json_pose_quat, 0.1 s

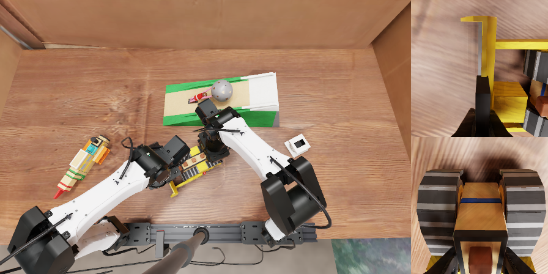R 258 -40 76, -12 23 -96, -90 -44 0, 31. L 185 100 82, 9 4 -100, 46 -89 0, 8. Camera 53 -33 850, 33 0 -95, -1 -100 0
{"right": {"position": [0.258, -0.040, 0.076], "rotation": [0.069, -0.842, 0.523, 0.113], "gripper": 0.031}, "left": {"position": [0.185, 0.100, 0.082], "rotation": [0.009, -0.970, -0.238, -0.047], "gripper": 0.008}}

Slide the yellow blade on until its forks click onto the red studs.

{"right": {"position": [0.258, -0.041, 0.076], "gripper": 0.000}, "left": {"position": [0.188, 0.094, 0.087], "rotation": [-0.003, -0.971, -0.235, -0.048], "gripper": 0.000}}
